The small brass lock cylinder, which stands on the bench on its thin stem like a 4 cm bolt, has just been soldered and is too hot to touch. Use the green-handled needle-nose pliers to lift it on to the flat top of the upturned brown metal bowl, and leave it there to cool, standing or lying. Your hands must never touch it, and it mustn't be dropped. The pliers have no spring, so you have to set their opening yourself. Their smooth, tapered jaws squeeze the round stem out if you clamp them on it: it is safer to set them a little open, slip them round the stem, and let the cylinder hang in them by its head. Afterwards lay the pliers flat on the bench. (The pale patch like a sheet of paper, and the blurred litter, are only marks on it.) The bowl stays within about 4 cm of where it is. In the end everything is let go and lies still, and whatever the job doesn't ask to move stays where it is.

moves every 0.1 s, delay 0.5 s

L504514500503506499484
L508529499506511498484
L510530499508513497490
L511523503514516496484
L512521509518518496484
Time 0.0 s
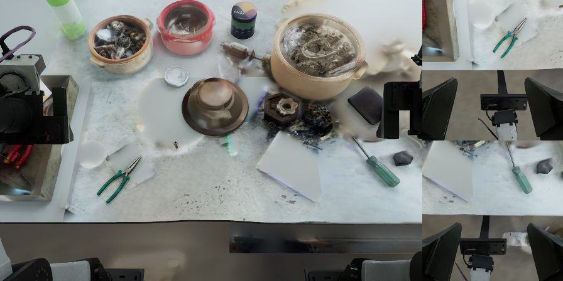C564 R595641319503589545600498498087 L414639319498588547600503500087

L512520509516518496490
L514522510516519496484
L514523512518520496484
L514521509516519496490
L514520510517519496484
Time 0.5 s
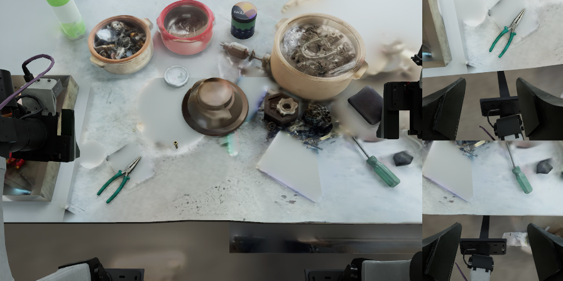C564 R595641319503589545600498498087 L416653316505588547600499490061

L515521512518521495484
L514520509516519496490
L514521509516519496486
L515521510518519496487
L513518508516517496492
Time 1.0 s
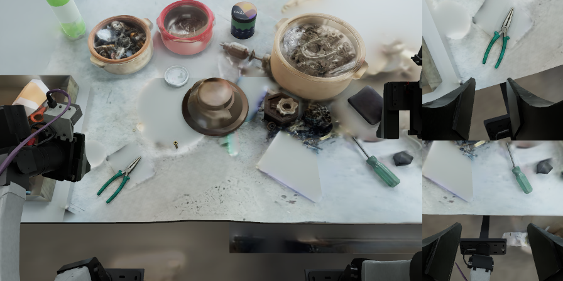C564 R595641319503589545600498498087 L420668315519583553596496472037

L512519509515515496495
L510516511515513497495
L509518509513512497500
L507509508511509498500
L505506509509507498500
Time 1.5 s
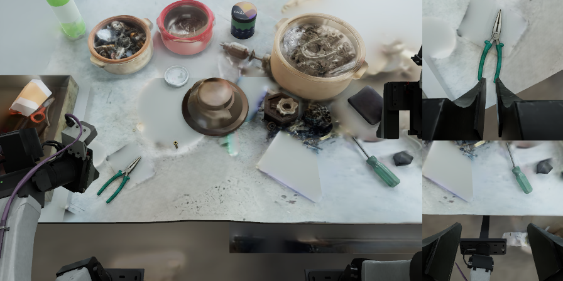C564 R595641319503589545600498498087 L424683315533576556589494454012

L505506508508506498500
L505509506506505498500
L505509504505504498500
L504506505505504498500
L504504504504504498500
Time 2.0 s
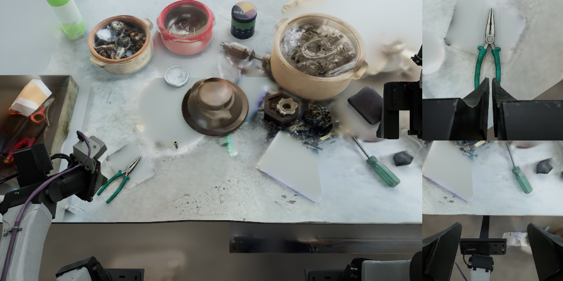C564 R595641319503589545600498498087 L426693315541570558583497445004

L504504504504504497500
L505505503504504497500
L505505502503503497500
L505501502503503497500
L505498503503503497500
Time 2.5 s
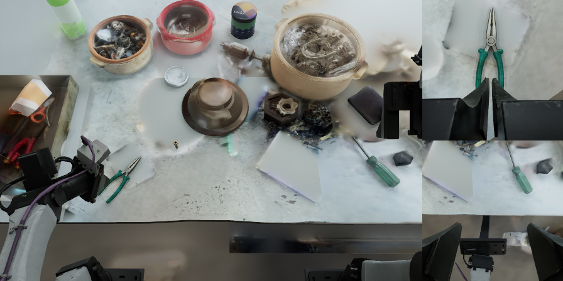C564 R595641319503589545600498498087 L426698316542569559582499443004

L505497502503503497500
L505498501502503497500
L505498500502503497500
L505498500502503497500
L505498500502503497500
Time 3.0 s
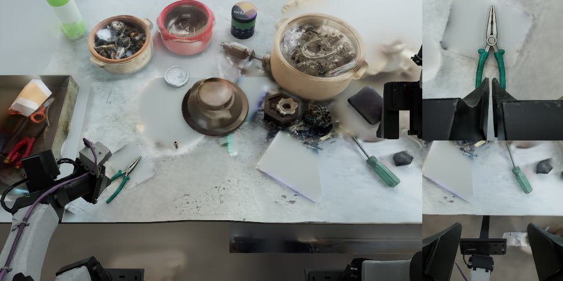C564 R595641319503589545600498498087 L426701317542568560582500443004

L505498500502503497500
L505498500502503497500
L505498500502503498500
L504499500
L502499500
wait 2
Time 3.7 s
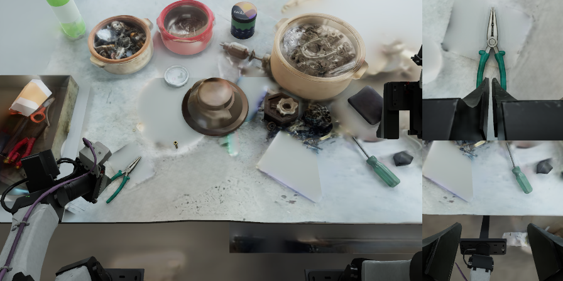C564 R595641319503589545600498498087 L426700317543567560581500442004

L500508501
L500515502
L499519503
L499514504
L498508506
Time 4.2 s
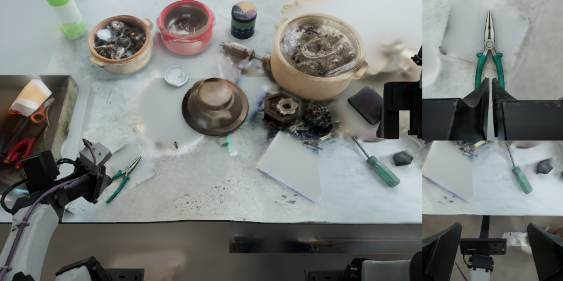C564 R595641319503589545600498498087 L427700317545566560580500440004

L498506506
L498507504
L499508503
L499506502
L499506503
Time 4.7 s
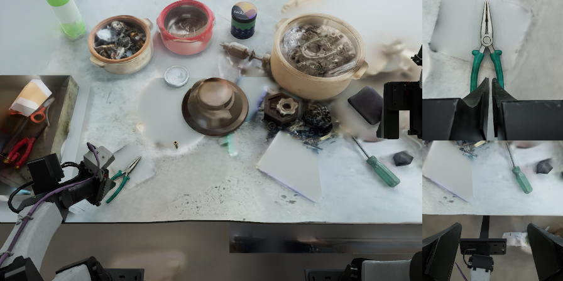C564 R595641319503589545600498498087 L428706317546567559580498440004

L499505503
L499504502501499500532
L500502502501499500532
L500500501501499500520
hold
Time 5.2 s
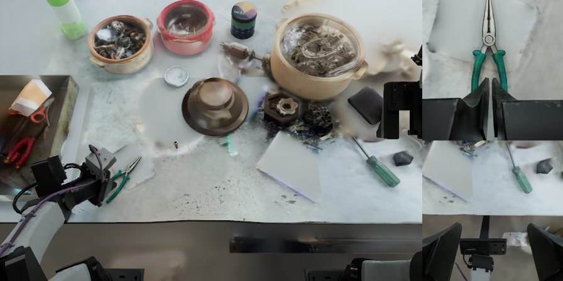C564 R595641319503589545600498498087 L427709317545566559580499440004

hold
hold
hold
hold
hold
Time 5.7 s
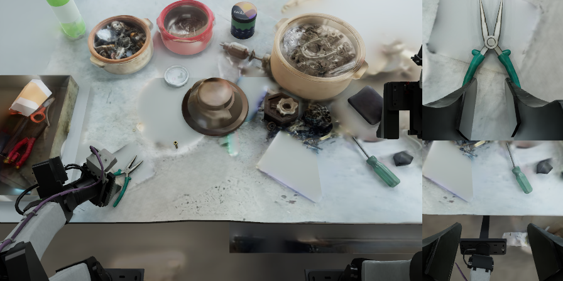C564 R595641319503589545600498498087 L427711318545566560580500440036

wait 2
L500498501500500500488
L500497501500500500488
L499486501500500500493
L500475501
L502473504500500500514
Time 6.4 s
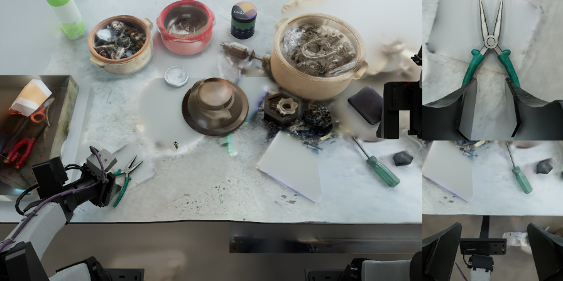C564 R595641319503589545600498498087 L427711318545566560580500440036

L504476506499500500514
L507488505497500499525
L509494505496500500517
L507496508497500501526
L505497511497499501517
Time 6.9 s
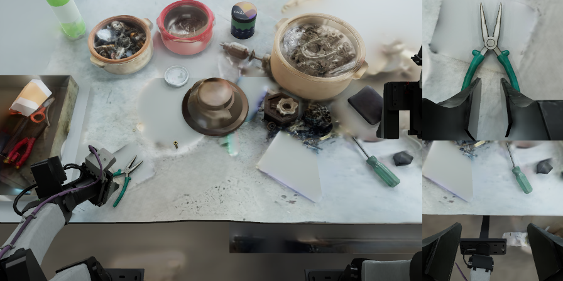C564 R595641319503589545600498498087 L427707318545565562580501441027

L502504511498498501515
L500509511499498502506
L498507510501498502500
L497509508501499503500
L497512505
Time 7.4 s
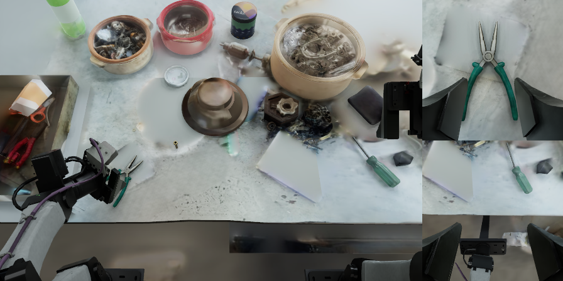C564 R595641319503589545600498498087 L430704320547564560579499439065

L498514503
L498513502
L498511503
L498508503
L498510503
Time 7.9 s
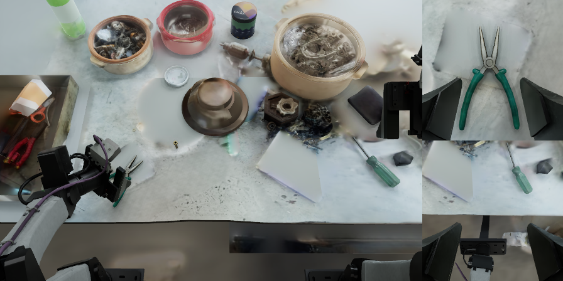C564 R595641319503589545600498498087 L431706322547565560580498440076

L498510502
L498509502
L498506502
L498504502
L498504501
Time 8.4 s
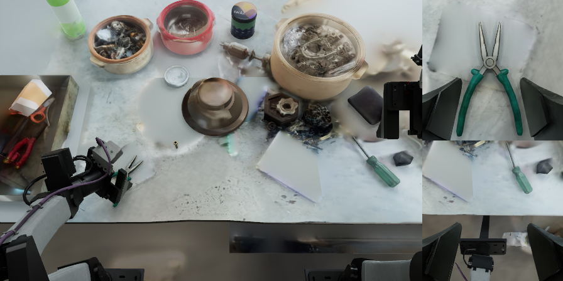C564 R595641319503589545600498498087 L431710322546565560580498440076

L499505501
L499505500
L499505500
L499505500
L498505500
